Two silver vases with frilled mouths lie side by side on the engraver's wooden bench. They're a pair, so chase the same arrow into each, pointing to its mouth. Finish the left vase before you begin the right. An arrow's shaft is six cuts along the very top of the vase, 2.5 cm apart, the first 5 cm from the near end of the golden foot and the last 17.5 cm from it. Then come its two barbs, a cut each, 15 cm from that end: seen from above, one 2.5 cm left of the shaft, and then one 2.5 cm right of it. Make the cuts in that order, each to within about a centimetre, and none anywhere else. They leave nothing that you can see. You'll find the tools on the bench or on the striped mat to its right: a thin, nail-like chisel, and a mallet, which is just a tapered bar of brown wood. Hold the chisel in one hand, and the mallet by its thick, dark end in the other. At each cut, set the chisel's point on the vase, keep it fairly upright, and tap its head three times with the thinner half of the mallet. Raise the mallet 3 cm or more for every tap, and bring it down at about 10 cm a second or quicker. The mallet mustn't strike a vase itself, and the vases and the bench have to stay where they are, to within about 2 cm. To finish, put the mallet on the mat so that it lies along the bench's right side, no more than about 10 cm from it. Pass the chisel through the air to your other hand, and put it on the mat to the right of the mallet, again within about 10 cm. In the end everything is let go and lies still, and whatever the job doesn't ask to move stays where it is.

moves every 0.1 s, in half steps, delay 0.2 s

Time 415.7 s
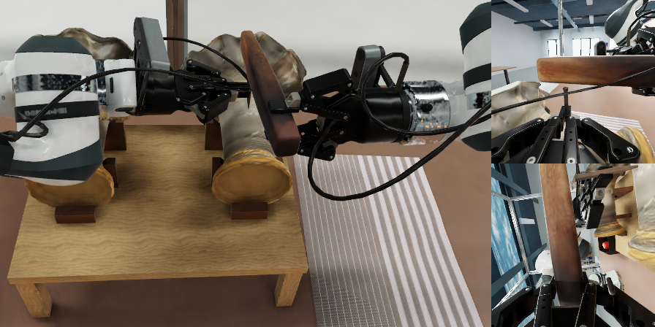C547 R522606366401501483503599485042e623535287 L517624403595513528528500404006e400561296

R492524511560502510490
R493526508566502512490
R491516509563500511490 L500470500
R491506512553500510490 L500440500
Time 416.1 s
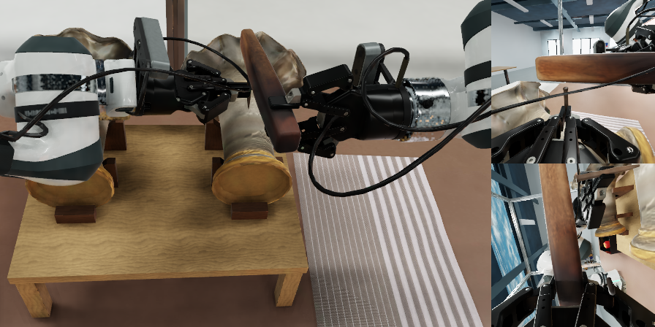C547 R522605366401501483501600500042e623535287 L517624403595513528528500404006e400561296

R492504514541500508490 L500438500
R490502535525500505490 L503438521500494500494
R487498552514500504490 L507444537497488499494
R485498560508500502490 L510452543497488499494
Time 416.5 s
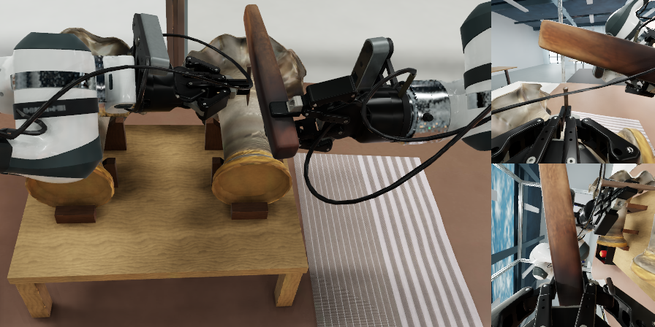C547 R522605366401501483497598521042e623535288 L517621404595513529529501404006e400561296

R486506553501500502490 L511470533496490497494
R488516541496498500490 L512486523497494495494
R489522531490498499490 L512496518497496495494
R489518526490498499490 L512492518499498494494
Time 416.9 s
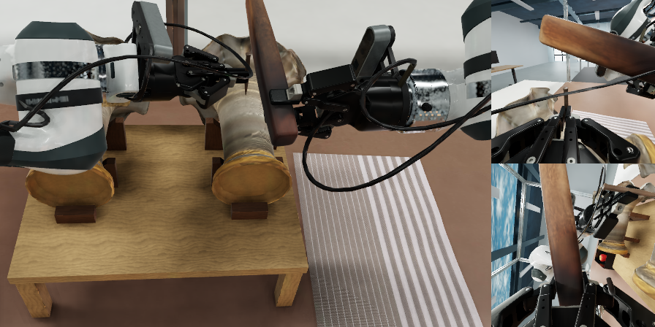C547 R521604371401500484497597523042e623535289 L516620407593516533533502406006e400561295

R490514524493498499490 L514480517499498494494
R490510524 L514470517501498493494
R490508524 L513470516501498493494
R490508524 L512476514501498493494
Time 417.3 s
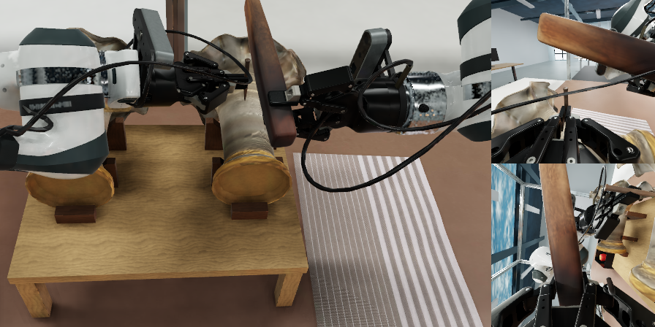C547 R521605371401500484497598521042e622536291 L516623408593516533533501406006e401562296

R491510521 L509482513501498493494
R492510515 L507490510502498495494
R495506507 L505494509
L504500507
